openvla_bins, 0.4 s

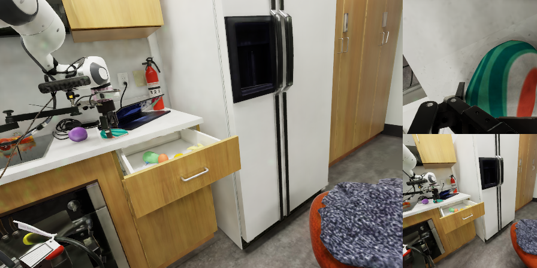R -409 9 918, 16 96 23, -10 -22 97, 87. Camera 389, -15 -94 -32

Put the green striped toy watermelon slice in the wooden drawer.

128 128 128 128 128 128 137
